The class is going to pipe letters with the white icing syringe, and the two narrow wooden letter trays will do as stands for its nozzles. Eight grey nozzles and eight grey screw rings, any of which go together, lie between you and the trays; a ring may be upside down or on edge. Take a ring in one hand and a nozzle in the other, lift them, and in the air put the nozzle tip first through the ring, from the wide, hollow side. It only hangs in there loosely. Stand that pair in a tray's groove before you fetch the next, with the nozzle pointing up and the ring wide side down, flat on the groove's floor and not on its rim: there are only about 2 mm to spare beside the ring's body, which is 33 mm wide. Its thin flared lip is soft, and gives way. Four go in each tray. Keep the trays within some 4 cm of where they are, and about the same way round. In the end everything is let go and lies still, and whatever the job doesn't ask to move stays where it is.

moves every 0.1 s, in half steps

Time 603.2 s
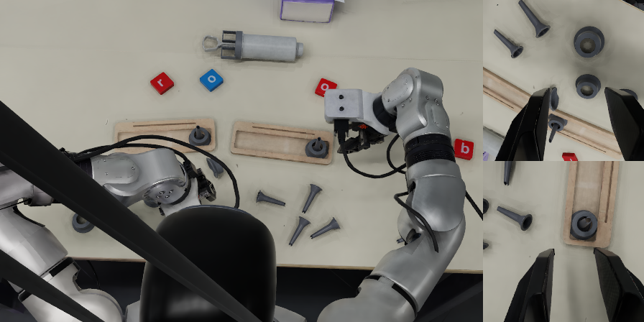C567 R544722349455589499500501600032e562675301 L489718323521597510409523465044e436653305

R550480477503484492500 L503520494479486490500
R545486471503482492500 L506518495479486490500
R552486461503480492500 L507522493473482489500
R553492445503476490500 L509526491467478487500
R538500436501474490500 L509522491466478485500
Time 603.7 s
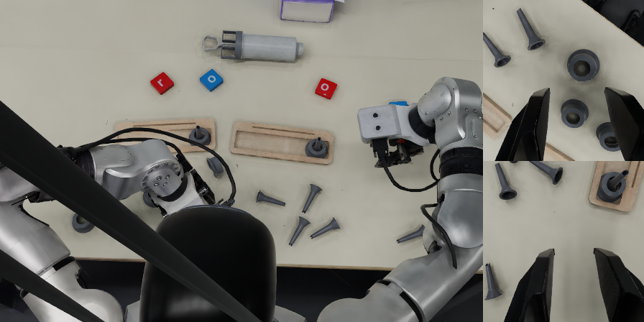C567 R556719340461592495487500599032e568672295 L489725321528596493418520447044e435659306

R514512432501472490500 L509518493468478485500e492536505
R497518432503472492500e533470449 L512516495468478485500e492536505
R472528436503472492500e526472457 L514510497468478483500
R456536438499474494500 L514506499468478483500
R445540451499476492500 L512502499470480485500
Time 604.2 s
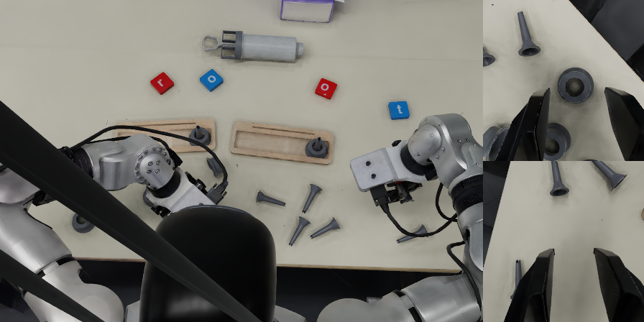C567 R554724327468594490469500595032e575668286 L489731320539589476430512430044e434666307

R452534464501480492500 L512498499475482486500
R459528476503484492500 L510496501479486488500
R479516486501492494500 L508494501487492491500
R483514490502494496500 L508492501489494493500
R483514492502494496500 L508490499491494493500
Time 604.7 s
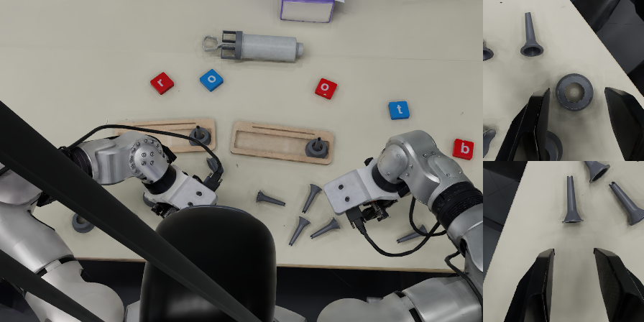C567 R546729321474596487459501591032e575668285 L490732320548582467439504421044e434670308

R479514492502492496500 L508492499489494493500
R483510494502492496500 L508492499491496493500
R487508495502494498500 L506492501493496495500
R487508495 L508490499493496495500
R487508495502496498500 L508490499493496495500
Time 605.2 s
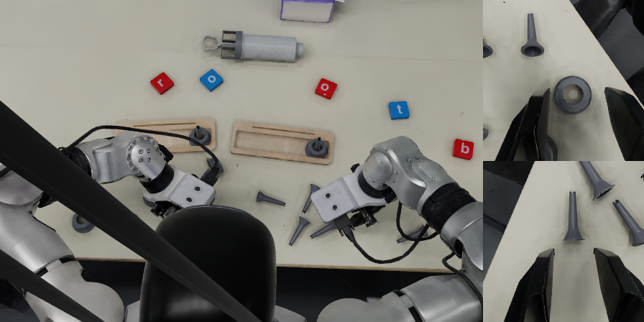C567 R543731320475596486455501589032e575669286 L490733320551579465442501419044e434671308

R487510495502494496500 L508492499493496495500
R492508497 L508492499495498494500
R496504500 L506492501
L506490501
L506490499
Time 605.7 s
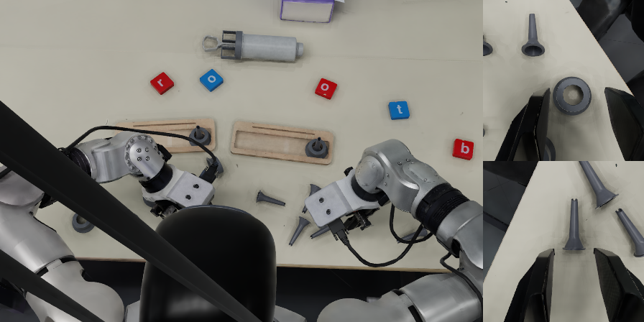C567 R541733319477596486453502588032e575669287 L490733320552577463444499417044e434672308

L508490499
L506492499
L502494502
hold
hold
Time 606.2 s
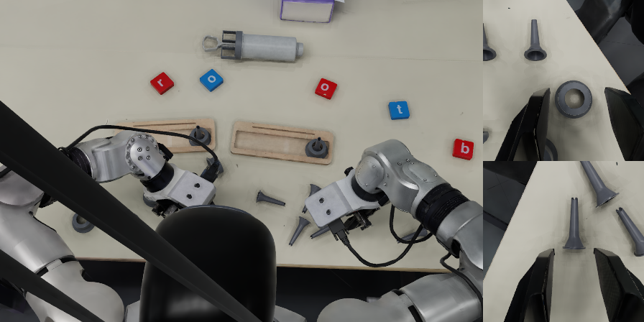C567 R541733319478596486453502588032e575669287 L491732320553576463443499417044e434672308

hold
hold
hold
R500510500 L500512500
R500520500 L500520500
R502524502500502500500 L500526500
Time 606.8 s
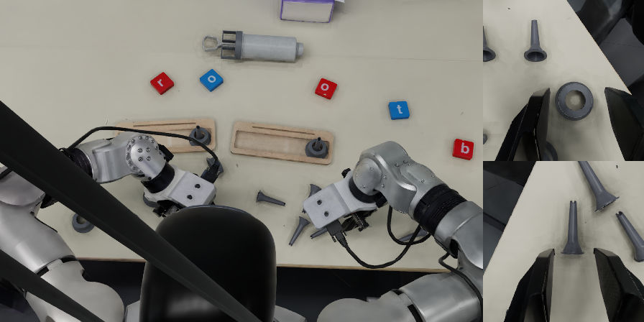C567 R540734319477596486452501588032e574670287 L491732320554575463444499417044e435672308

R506522501 L496526500
R506520499 L496524500
R506518499 L496524498
R506518499 L496524498
R506518499500502498500 L494524499
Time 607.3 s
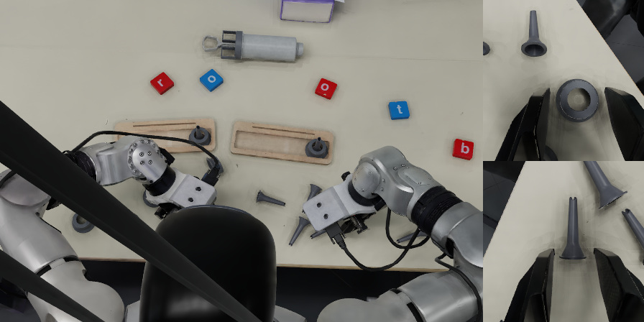C567 R541739319477596487453501588032e574672288 L491737321554575463444500417044e436675308

R504512500 L496518498
R504506500 L496512496
R504504500 L496508496
R504502500 L496508496
R504502498 L496508496
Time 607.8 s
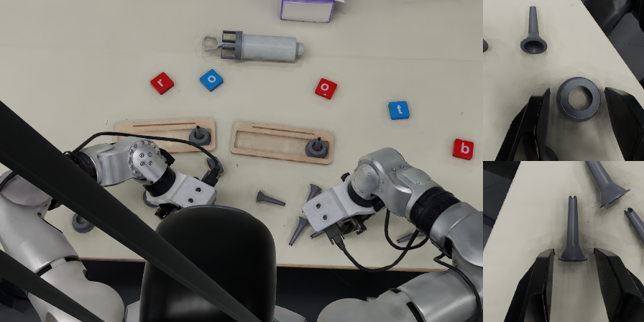C567 R541740319477596487454501589032e574672288 L491737321554575463444500417044e436676309

R504502498 L496508496
L496506496
L498504498
hold
hold
hold
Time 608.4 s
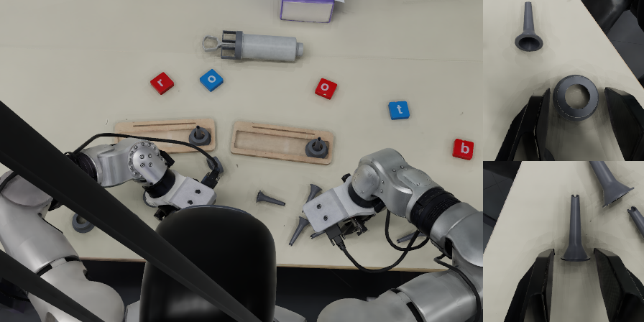C567 R541740319477597487454501589032e574672288 L491738320553576463443499418044e436676309

R500500500500500500477 L500500500500498500477
R500500500500500500477 L500500500502498500477
R500500500500500500488 L500500500500498500487
R500500502500500500490 L498500498500500500490
R500500500500500500490 L498500500500500500490
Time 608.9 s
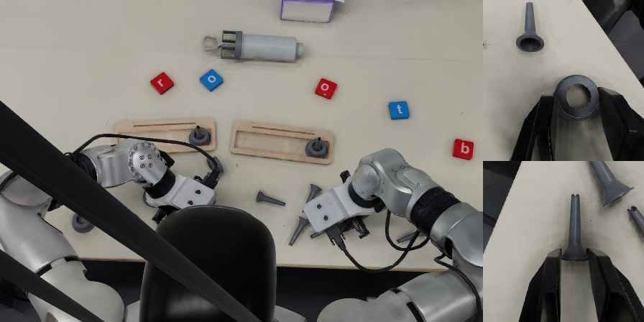C567 R541740319477597487454501589021e574672288 L491738321554576464444500417032e436676309

R500500500500500500490 L498500500500500500490
R490472503498502504490 L502476504
R484444506499504508490 L504452504
R461438512496506524490 L515436509499494494490
R445450515496508539490 L525430510497486486490
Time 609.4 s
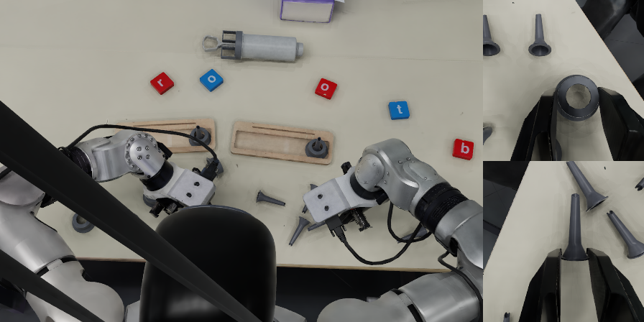C567 R538732321470595486456499590021e574670287 L491731322555576465445501416032e434672308

R435460518494510547490 L532432515494480482490
R438462522494514547490 L536432519496476480490
R438464522493512549490 L538434520496476478490
R440466524495512549490 L536434521496476478490
R446466523495514549490 L536438519496476478490
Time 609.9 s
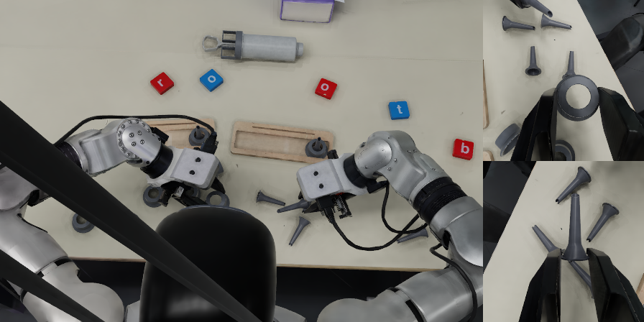C567 R526726324440578485466492594021e573674289 L496719326569567474461504408032e432667306

R448464523497514549490 L534440519498476478490
R450464523497514549490 L532442519498476478490
R454466521497514549490 L530444519498476478490
R458468520497514549490 L528448517496476478490
R464468520496514547490 L525452514496476480490e489504489
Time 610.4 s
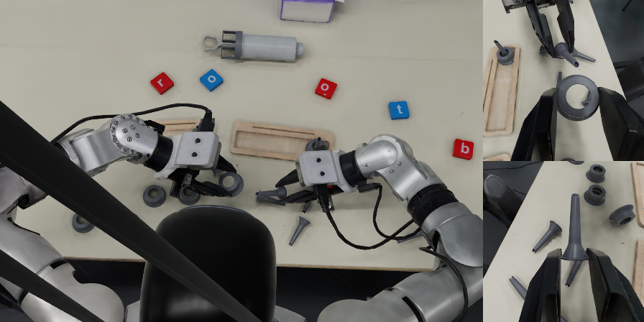C567 R517722327418556489478488597021e572680290 L501710329580558485478506403032e430665304

R475472516499510532490 L519464510498484484490e491506493
R479474514499508532490e492532497 L517468508499486486490
R479478512499508532490e489536495 L515468509501486486490
R481478512499508532490 L513472509499484486490
R485474513501510532490 L513476507498484484490
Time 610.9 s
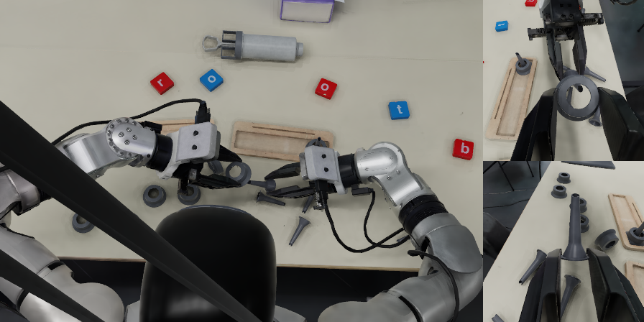C567 R512718330406533494489487599021e569688289 L503704331587549496492506401032e428666302

R485478512499510534490 L513476507498484484490
R487480509497508532490 L513476505498486484490
R489480511498510536490 L513474505498482482490
R491480509496512543490 L511476505498480480490
R495484507499510530490 L508480503498486484490
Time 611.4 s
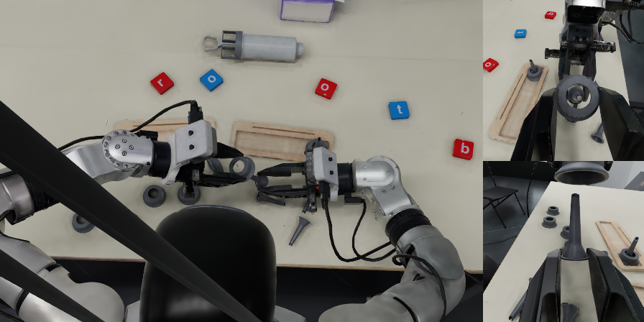C567 R510716331401510499498489599021e566695289 L504702332591541507505505400032e426667300

R501486508502506516490 L508484501501494490490
R502490504 L506486501
R500492502 L504490502
R498492500 L504490502
R498494500 L504490502
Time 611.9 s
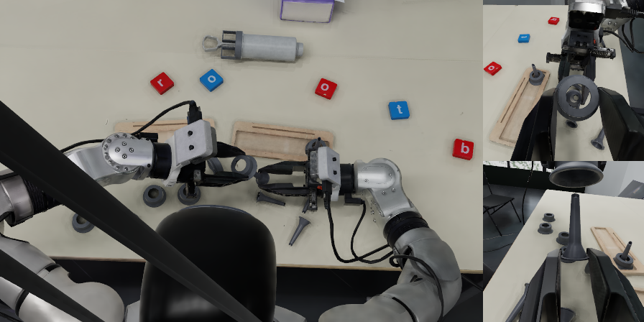C567 R510715332400505502502489599021e565696288 L505701333592538509508505400032e426667299

R498494500 L502492502
L502496500
hold
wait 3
R498494500
R498488500
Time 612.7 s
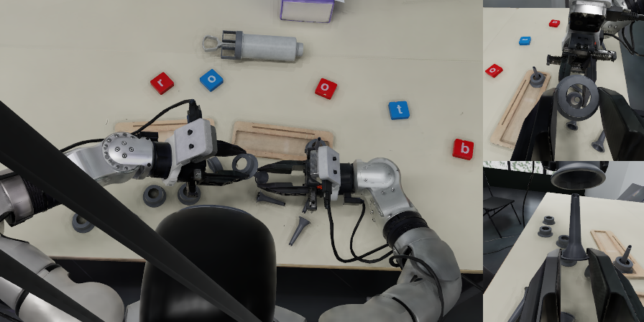C567 R510714331400503502501488599021e566696288 L505700333592537509508505400032e426667299

R490474499
R482460500
R474450497
R469450493
R479470494
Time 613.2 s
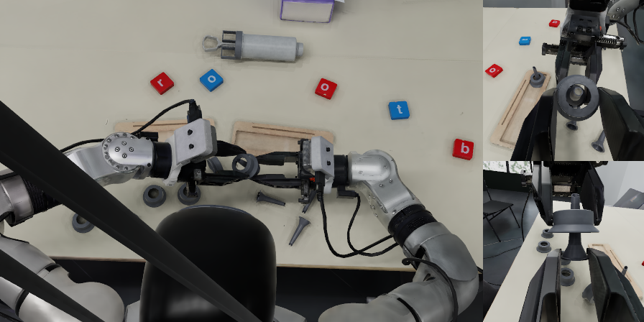C567 R506705331400502502502488599021e569691288 L505700333592537509508505400032e426667299

R490488497
hold
hold
L500500500500500500514
L500500500500500500509
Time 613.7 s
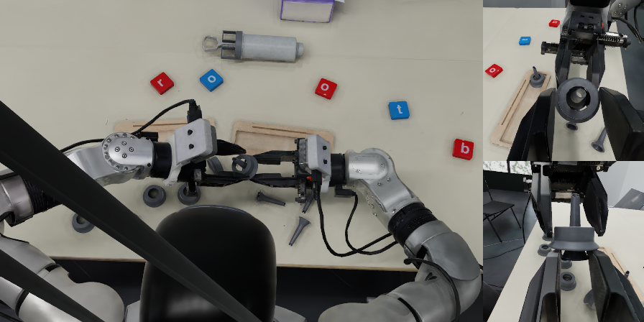C567 R505704331400503502502489599021e569690288 L505700333592537509508505400038e426667299

L500500500500500500505
hold
hold
hold
L492486499
L486472497498502500500
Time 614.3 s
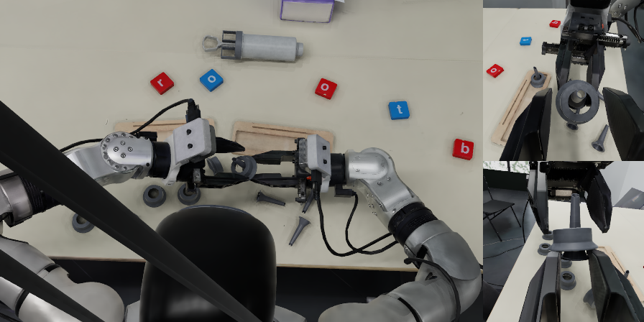C567 R505704331400503502502488599021e569690288 L505700333592537510509505400041e426667299

L488476497
L496490498
hold
hold
hold
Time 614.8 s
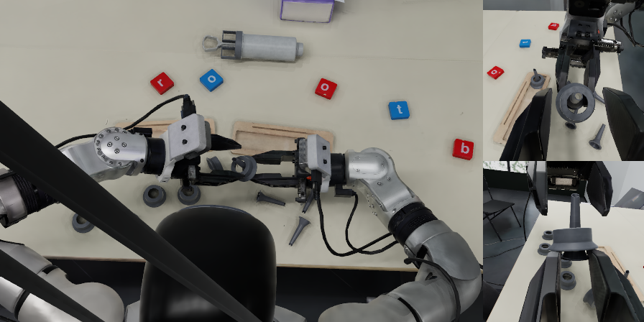C567 R505704331400503502502488599021e569690288 L503697332593537508507504400041e425665298

L498500500500498502460
L498500502500498500460
L500500500500500500476
L500498500500500500495
hold
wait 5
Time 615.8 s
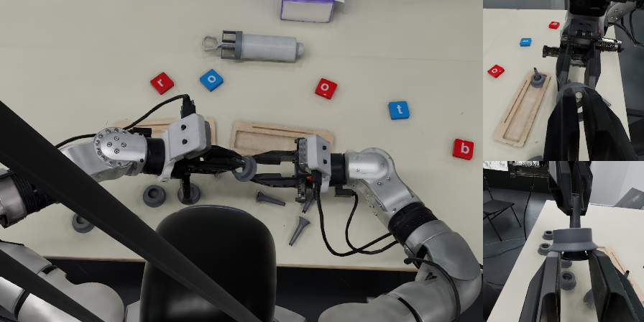C567 R505704331400503502501488599021e569690288 L503697332592538509508504400006e425665298

R500500500500500500530
R500500500500500500530
R500500498500500500520
hold
hold
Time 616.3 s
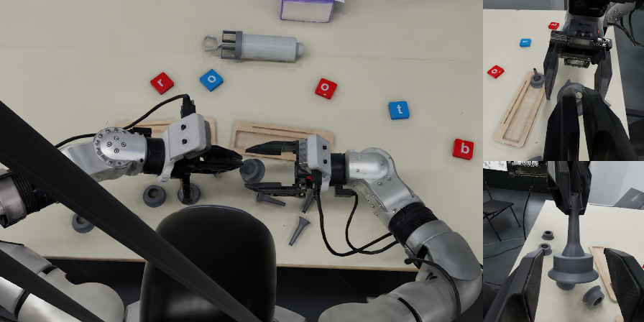C567 R505704331400503502502488599049e570690288 L503697332592537509508504400006e425665298

hold
hold
R530504497 L511510511498498504496
R560506496 L520520522499498508496
R558502500 L516522523497496508496
R558504500501506492500 L521532534495494515496
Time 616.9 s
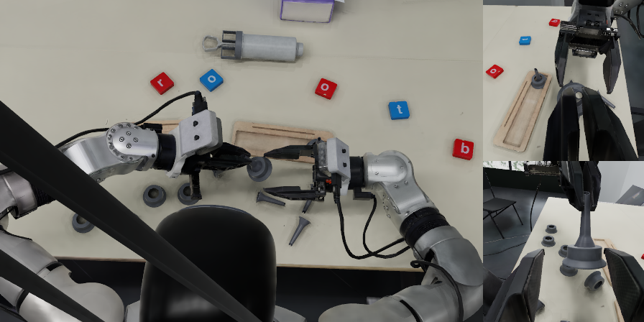C567 R513705330400505502501489599049e571689285 L507699335591541509508503400006e429666302

R562514494500508482500 L533540545494492521496
R567520491498510476500 L541546550494492525496
R563522488498510476500 L534548559495488527496
R563526488499510474500 L536550561494488525496
R565528486499510474500 L538550563494488525496
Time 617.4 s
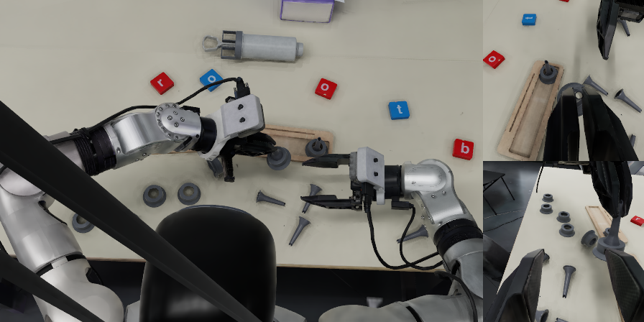C567 R527710328403524509507489599049e576683280 L517708344583556509510501401006e442667312

R541518492500506484500 L519532546498490516496
R543520492498506482500 L519530546498490518496
R549522491498508480500 L525532546496490518496
R555526489496510476500 L533536549496492520496
R545522492498508482500 L517530547498490518496
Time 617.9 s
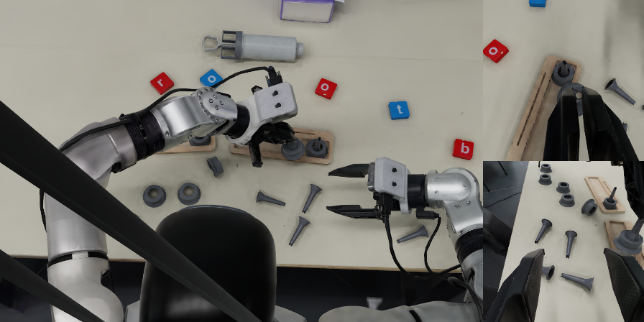C567 R537714325408537513509489599049e578679276 L525716352574566510515499401006e456669316

R540520494498508484500 L508526539500490516496
R538518494498508484500 L503524532500492516496
R536516495498508484500 L503522526501494514496
R530514495499506488500 L500518524503496514496
R524512496497504490500 L498516520503496512496
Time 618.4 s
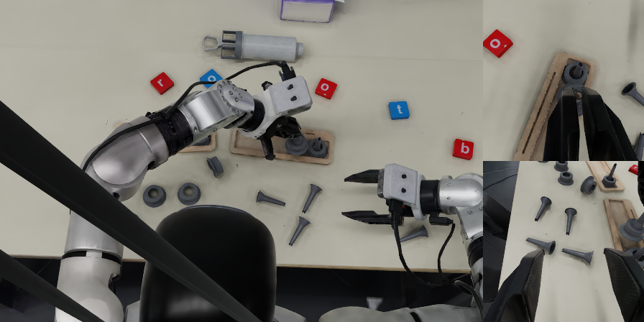C567 R542717324412545516512488599049e579677274 L528720356569571511518498402006e465671317

R524512496497506490500 L500514518501496512496
R526512495497506490500 L498514518503496510496
R524510498499506490500 L498514518503496512496
R522510498499504492500 L496512517503498510496
R518508496497504494500 L493508513503498508496
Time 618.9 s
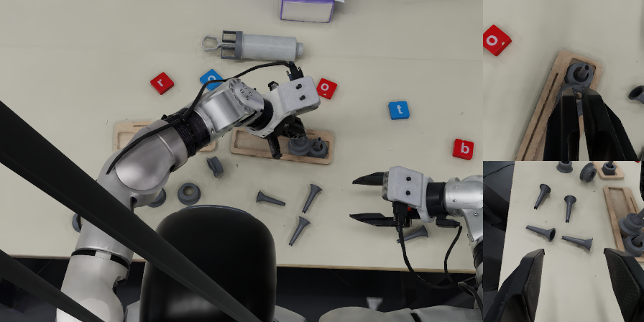C567 R545718324416551517513487598049e579676274 L529723358565575511520497402006e472673316

R512506499 L489502513505498506496
R508506497 L493502507505500506496
R508506497 L493502507505500506496
R508504499 L493502507505500506496
R508504499 L495500507
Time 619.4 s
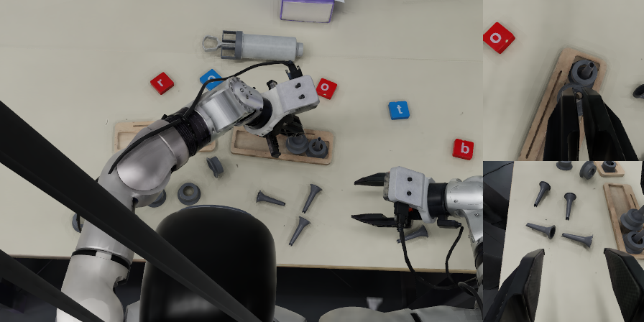C567 R546719324416551517513488598049e579676273 L529724358564576512520498402006e472673316

R506504499 L496500504
R506502499
R504500500
hold
hold
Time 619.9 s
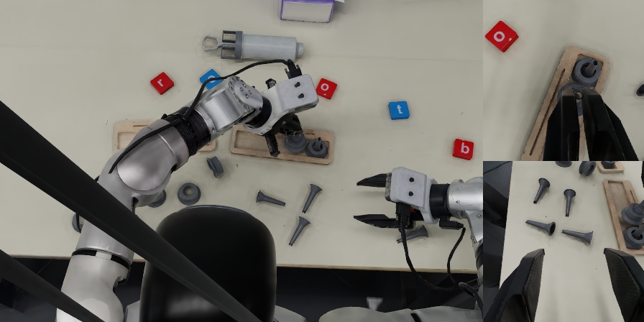C567 R547719324417552518514489598049e579676273 L528724359563576513521500402006e472673316

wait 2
L500514500
L498524500
L496530502
L494526503
L498518500
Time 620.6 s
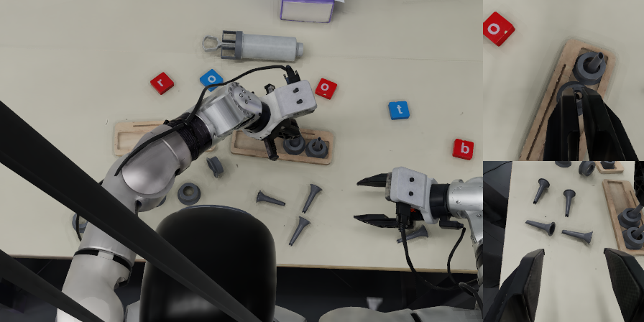C567 R547719324417552518514489598049e579676273 L528728359563576513521500402006e473676315

L497512494
L499508488
L498508482
L499510486
L501512492
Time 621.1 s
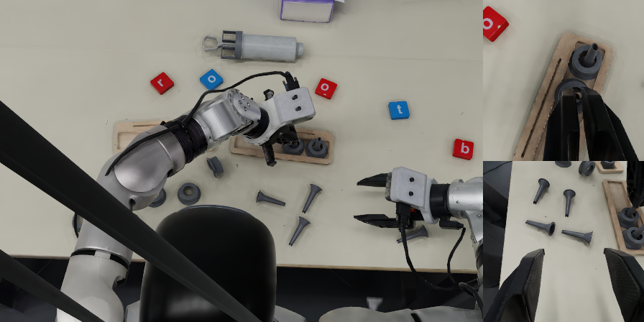C567 R547719324417552518514489598049e579676273 L527730357562577514520502402006e471676316

L502510496
L502504500
hold
hold
L502502496
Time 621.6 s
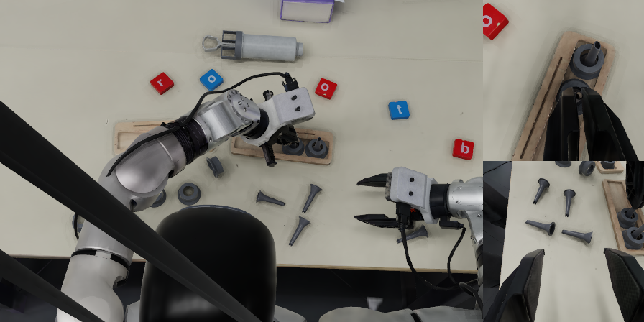C567 R547719324417552518514489598049e579676273 L527730358562577514520501402006e471676316

L502502496
L504502496
hold
hold
hold
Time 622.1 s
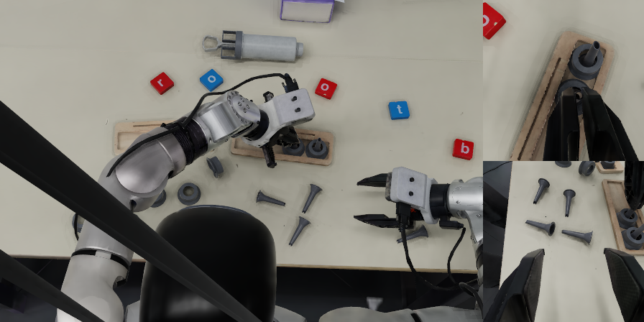C567 R547719324417552518514489598049e579676273 L527731357563577513520500402006e471676316

hold
hold
R525512494501494486484 L500496500500500500539
R553524487501488474484 L500494500500500502539
R571530485501484464491 L494478497500500502528
R571530485502482462500 L487464495500500502509
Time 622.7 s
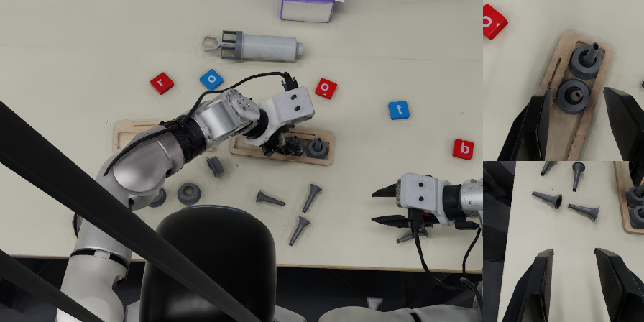C567 R555722321424563513506487599034e579677274 L527728357563577514521500402043e469675316

R567528485500482462500 L466462481500508502500
R563528486500482462500 L447470469498512504500
R541520492499488474500 L459480472498512504500
R533516491500488478500 L462494461499514506500
R531516491498486478500 L448502463501514506500
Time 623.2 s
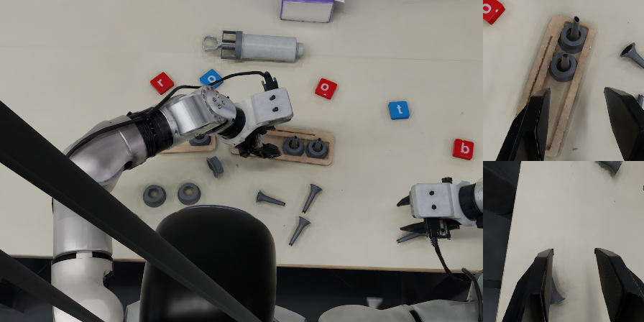C567 R565727319437578506493487599034e578677277 L518723353562578509515499401043e459669317

R533516493498486476500 L436502466501514506500
R533516493497486474500 L438508462501518506500
R533516491495486474500 L436512458501518506500
R529514491496486476500 L436514462501516506500
R525514494495486474500 L438518460501516506500
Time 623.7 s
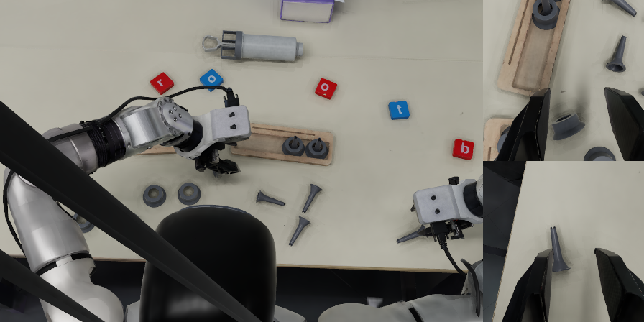C567 R572730318453588499480491598034e577677279 L501725346559580504507499400043e444666313

R523512492495484474500 L438520462501516506500
R520510494494484476500 L440520466501516506500e453510474
R514508495496490484500 L463514473500514504500e468512483
R512506497497492486500 L472510483502510502500
R508504497497492488500e499484506 L475506488504510502500
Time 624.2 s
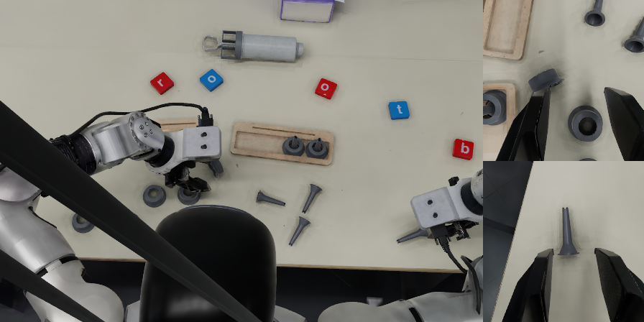C567 R575732317466594493471496596034e577676280 L490729340557582498499499400043e436667308

R508504499497492488500e499482506 L473510487502508502500
R505506493497494490500 L475510486502508504500
R503506494497496492500 L479510488500506502500
R506504497497496492500 L483508490500506502500
R504502502499496492500 L485508489
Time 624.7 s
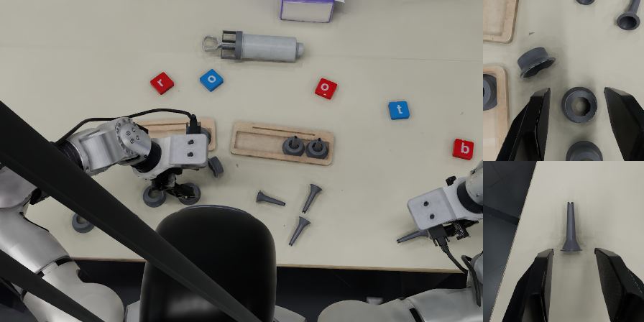C567 R576732316472595491467499594034e577673281 L485730338556583497496499400043e433667306

R504502500499496492500 L483508492
R502502500499496492500 L483508490500504502500
R504502502499496494500 L487508491
R504500502 L491504495
L496504496
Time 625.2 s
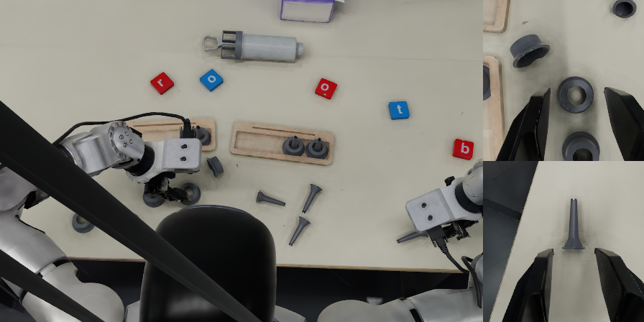C567 R577732316475596490465501594034e577672280 L483731337556583496495499400043e431667305

L498502498
hold
L498502498
L498502498
hold
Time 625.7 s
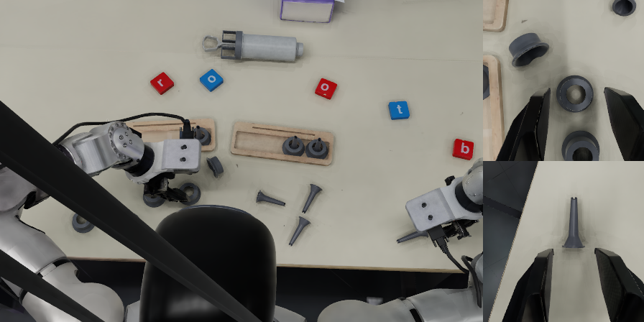C567 R577732316476596490465501594034e577672281 L483732337555583496494499400043e431668305

hold
hold
hold
R500512502 L500510500
R500522502500502500500 L500520500
R502526500 L502522502
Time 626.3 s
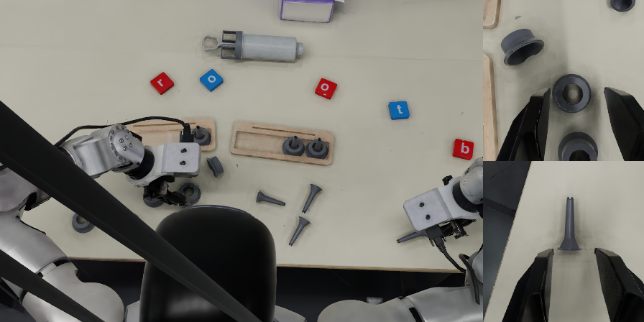C567 R577734317476596490465501594034e577674282 L483734336555583495494498400043e431669305

R504522496 L502520504
R504520496 L500518502502502502500
R504518496498502500500 L500518502
R504520496 L500518502
R504518496 L500518502
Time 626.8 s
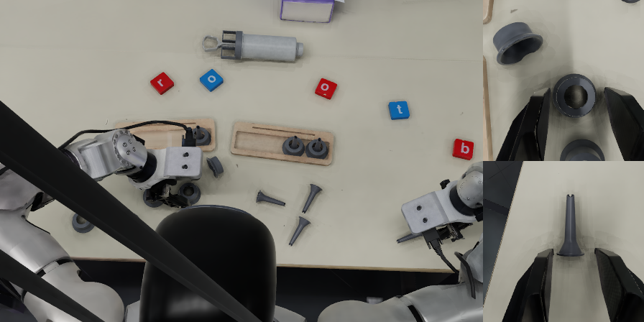C567 R577738317475596490466501594034e576676283 L483737336555583495493499400043e432671306

R504512496 L498512502
R504506496 L500506500
R502504496
R501504494
R501504494
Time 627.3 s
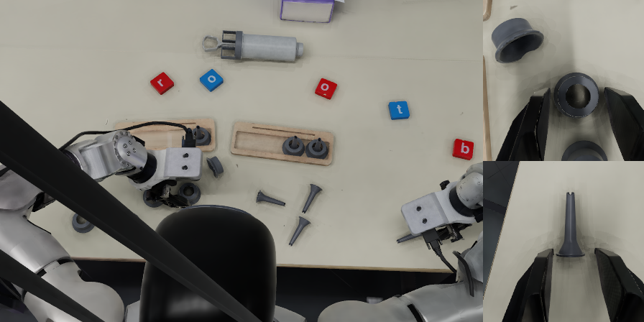C567 R577739317475596491466501594034e576677283 L483738337555583496493499400043e432672306

R501504494
R502502496
hold
hold
hold
R500500500500502500476 L500500500500500500477
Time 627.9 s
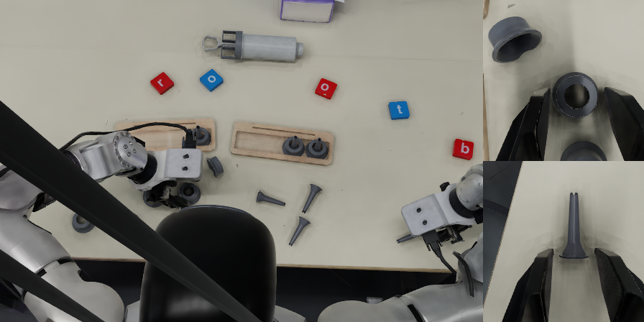C567 R577740316475596490466501594029e576677283 L483739336555584495493499400038e433672306

R500500500500502500476 L500500502500500500477
R500500500500502500487 L500500502500500500488
R500500500500500500490 L500500500500500500490
R500500500500500500490 L500500500500500500490
R500500500500500500490 L500500500500500500490
R484472504500500504490 L498484500
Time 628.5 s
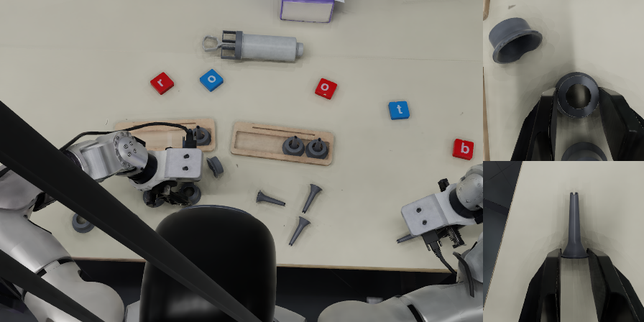C567 R577739316475596490467502594021e576677283 L483738337555584496493500400032e433671306

R469446507499500508490 L500468500
R439446514498502520490 L502460498500498498490
R418462520497504528490 L506460495
R420474520497506530490 L508466495497498494490
R420474522499506530490 L516464496497496490490
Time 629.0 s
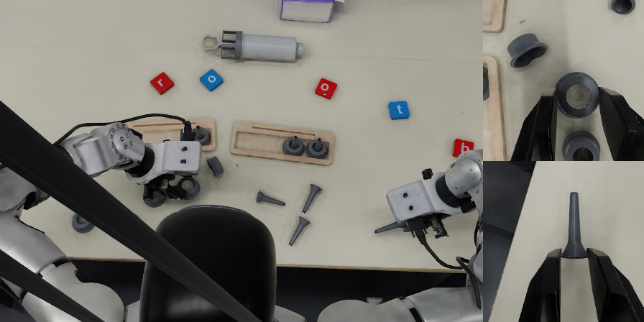C567 R566732317463592487469501595021e577673281 L483732337555584496493500400032e431668305

R416476522499504532490 L520464496497494486490
R414476524499504532490 L522462496499494486490
R414476524499504532490 L522462496499496486490
R412474525497506532490 L524458496498494484490
R418476524499504530490 L522462496498494484490
